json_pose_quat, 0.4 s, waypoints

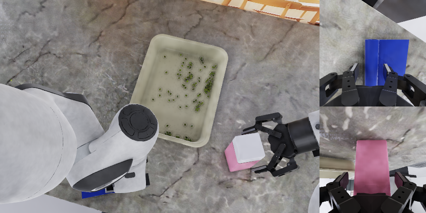R 432 -140 71, -41 73 -54, -87 -49 1, 85. L 292 164 28, -12 21 -97, -47 85 24, 46. Camera 173 3 871, 35 12 -93, 33 -95 0
{"right": {"position": [0.432, -0.140, 0.071], "rotation": [0.241, -0.755, 0.446, 0.415], "gripper": 0.085}, "left": {"position": [0.292, 0.164, 0.028], "rotation": [0.033, 0.247, -0.961, -0.118], "gripper": 0.046}}

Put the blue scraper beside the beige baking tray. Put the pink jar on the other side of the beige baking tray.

{"right": {"position": [0.431, -0.140, 0.070], "rotation": [0.240, -0.758, 0.447, 0.410], "gripper": 0.045}, "left": {"position": [0.292, 0.165, 0.028], "gripper": 0.006}}
